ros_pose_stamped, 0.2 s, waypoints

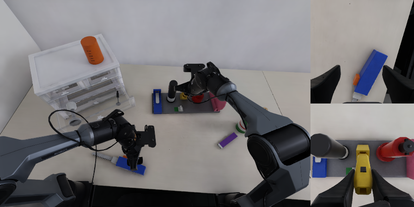R 425 -137 152, 41 4 -91, 9 -100 -1, 26. L 150 71 99, -7 -16 -98, -98 -19 10, 72. Camera 3 -2 709, 53 3 -85, 7 -100 1
right_pose: {position: {x: 0.4254, y: -0.1374, z: 0.1518}, orientation: {x: -0.977, y: -0.041, z: -0.210, w: 0.013}}
right_gripper: {position: 0.0259}
left_pose: {position: {x: 0.1503, y: 0.0713, z: 0.0995}, orientation: {x: 0.770, y: -0.632, z: 0.027, w: 0.085}}
left_gripper: {position: 0.0716}

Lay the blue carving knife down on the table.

right_pose: {position: {x: 0.4256, y: -0.1373, z: 0.1519}, orientation: {x: -0.976, y: -0.042, z: -0.211, w: 0.013}}
right_gripper: {position: 0.0000}
left_pose: {position: {x: 0.1304, y: 0.0785, z: 0.0811}, orientation: {x: 0.710, y: -0.703, z: 0.009, w: 0.045}}
left_gripper: {position: 0.0722}
